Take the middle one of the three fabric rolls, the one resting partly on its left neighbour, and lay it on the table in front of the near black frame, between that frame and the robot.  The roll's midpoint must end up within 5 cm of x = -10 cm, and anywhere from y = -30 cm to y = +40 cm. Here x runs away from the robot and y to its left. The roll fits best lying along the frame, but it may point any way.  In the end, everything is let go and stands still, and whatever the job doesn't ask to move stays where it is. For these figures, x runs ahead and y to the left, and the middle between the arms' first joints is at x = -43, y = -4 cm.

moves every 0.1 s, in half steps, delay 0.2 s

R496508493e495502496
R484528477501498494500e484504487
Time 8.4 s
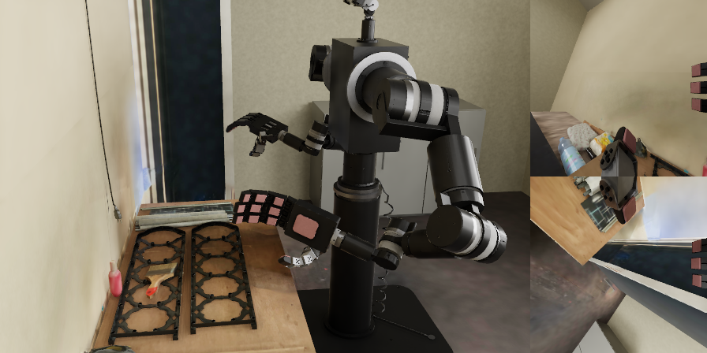C520 R486670797407536489488500599117e592665812 L509668561420560493559580509122e624638514

R469552453503494486500e468508473
R457574432502490482500e453510462
R450588418503490479500e439510452
R445594410506488477500e428508442
R443592403506488477500e423502438
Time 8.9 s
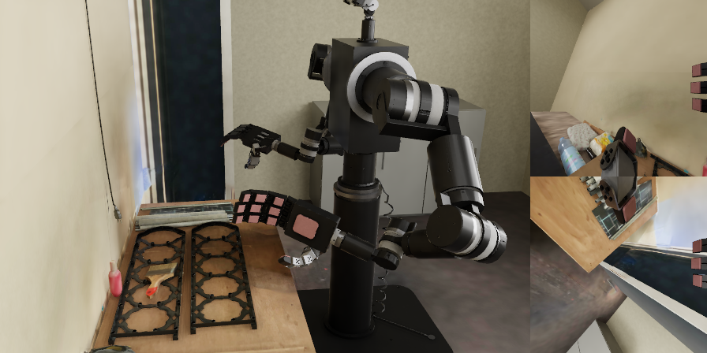C520 R479684785413546485483499599117e584666805 L509668561420560493559580509122e624638514

R445588407508488476500e420496433
R446578411509488477500e421490435
R451566422510490479500e424486436
R457554435511492481500e429480439
R461540449509494484500e438480447
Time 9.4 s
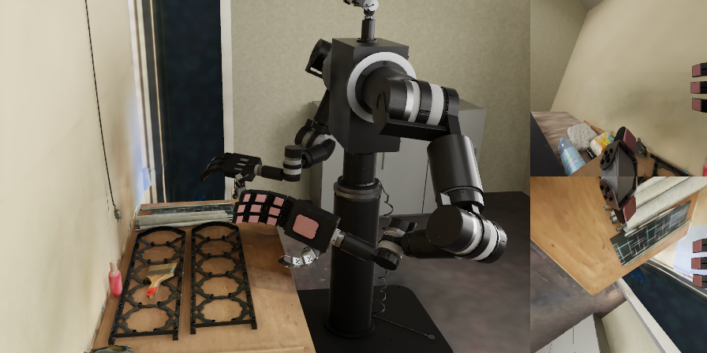C520 R465708761428566481472497596117e564666789 L509668561420560493559580509122e624638514

R468528463508496487500e451480456
R476518475506498491500e462482465
R486508486504500495500e479490480
R494502494e492496491
hold
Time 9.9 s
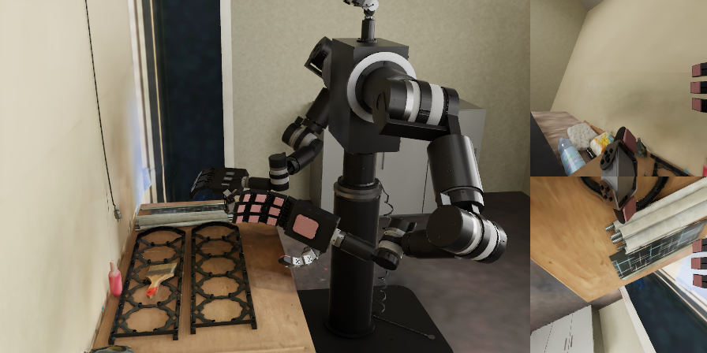C520 R457717751437576483468494595117e551662778 L509668561420560493559580509122e624638514

hold
hold
hold
R493510497500498500460
R486518497501498502460
R487516499501498502475
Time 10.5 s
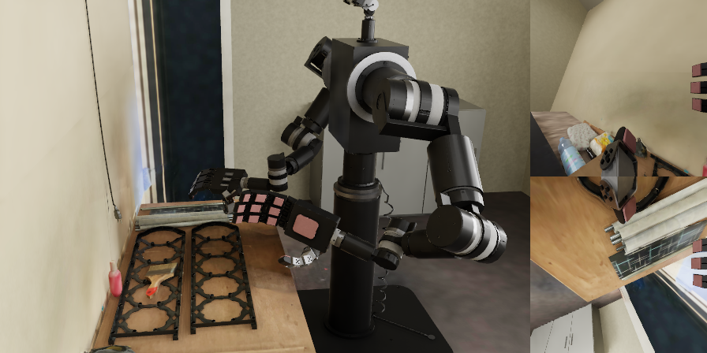C520 R456718750438577484468493594098e550661776 L509668561420560493559580509122e624638514

R486516497500498500475
R485520496
R488514496
R489514498500498500500
R486518497e503496483
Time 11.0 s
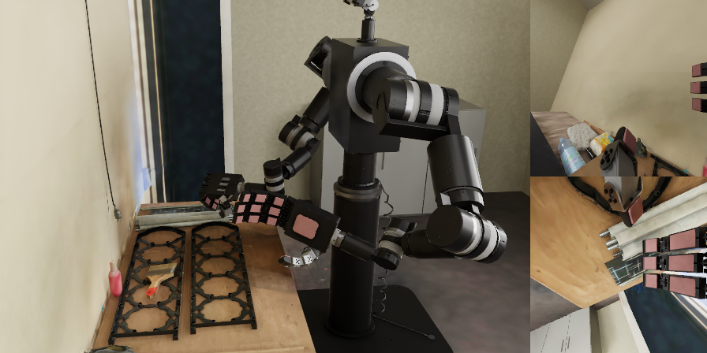C520 R453722750438576483467493594052e547659773 L509668561420560493559580509122e624638514

R488520501e504494481
R493522504
R493514512
R493508514
R494506516
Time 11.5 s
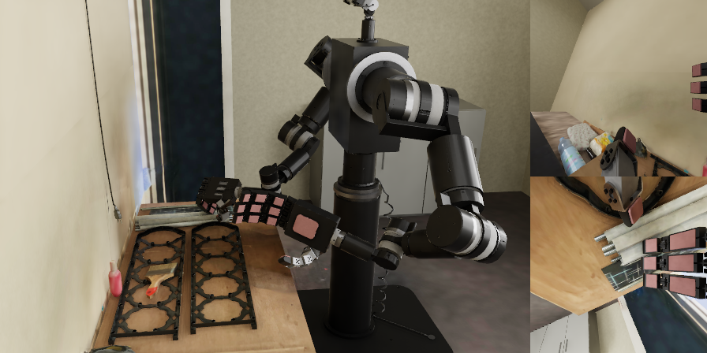C520 R450727750438576483466493594052e546657769 L509668561420560493559580509122e624638514

R494502513
R497502507
R499502503
R496508501500498500495
R493512500500498500495
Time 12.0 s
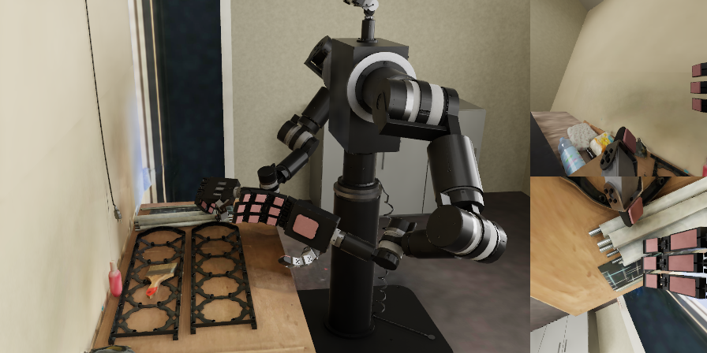C520 R448728753438576483466493594052e546658771 L509668561420560493559580509122e624638514

R493512500500500500496
R491512501500500500495e498490475
R494508502500500500496e502494482
R499506503
R499504503500500500492
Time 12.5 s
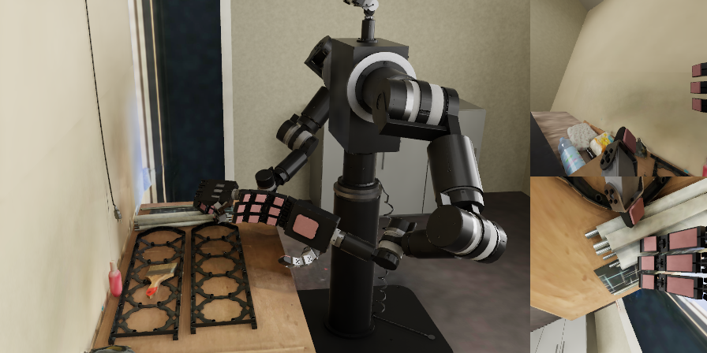C520 R446731753437576482465493593038e545656768 L509668561420560493559580509122e624638514

R501502502500500500492
R501502502500500500476
R500502500500500500474
hold
hold
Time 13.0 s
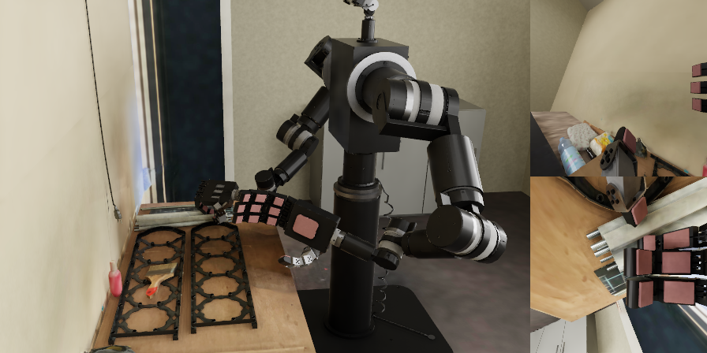C520 R446732754437576482465493594000e545656767 L509668561420560493559580509122e624638514

hold
R501480502
R501462502
R509440503
R517420503
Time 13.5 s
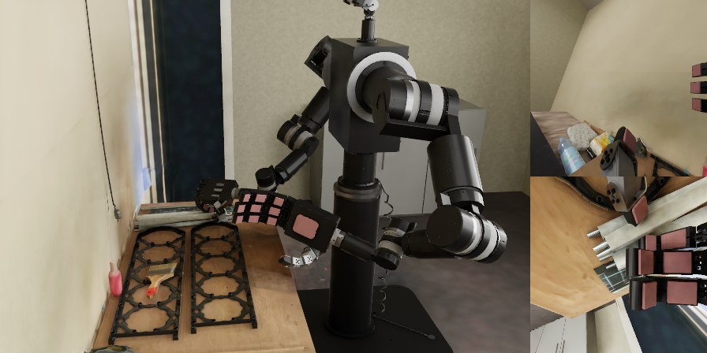C520 R446729754438576482465493593000e546657770 L509668561420560493559580509122e624638514

R509454503
R503492501
hold
hold
R495498503499498503500e502502506
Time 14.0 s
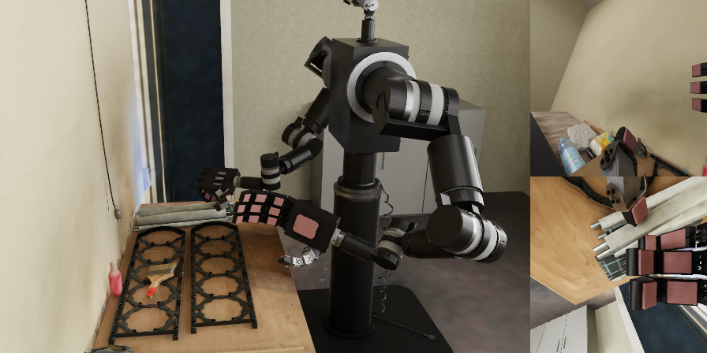C520 R448717754438576482465493594000e550661777 L509668561420560493559580509122e624638514

R482492512501492512500e507508524
R471486522502484521500e514514546
R467480527501474526500e524520568
R475478524502466528500e533520589
R491482516503456527500e540518603
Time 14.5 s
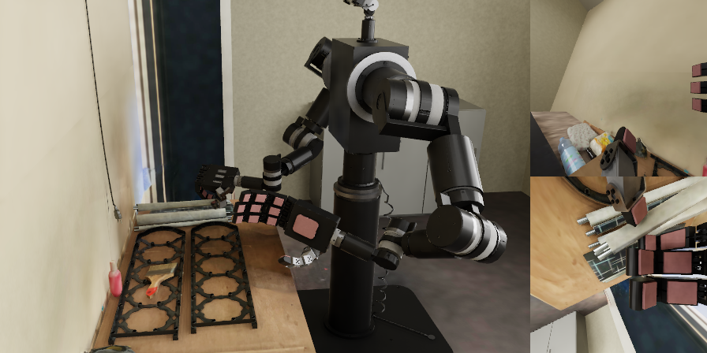C520 R443715756431568475457489590000e553663785 L509668561420560493559580509122e624638514

R514490503504448521500e549512614
R546504493508442512500e555504619
R578522484509438503500e559494624
R605540485511440495500e559484617
R628554490514442486500e559476614
